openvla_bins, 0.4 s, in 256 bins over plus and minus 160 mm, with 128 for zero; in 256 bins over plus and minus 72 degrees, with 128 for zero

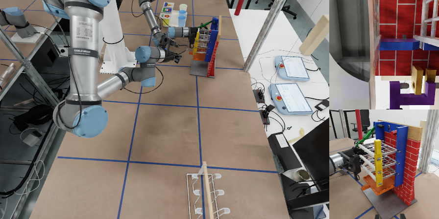R 79 -322 1079, 61 -21 77, 70 59 -40, 32. L 352 -593 1374, 100 -2 3, -1 58 81, 14. Camera 972, 1 -58 -82

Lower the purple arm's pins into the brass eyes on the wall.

128 128 128 128 128 128 93 128 130 131 128 128 128 0
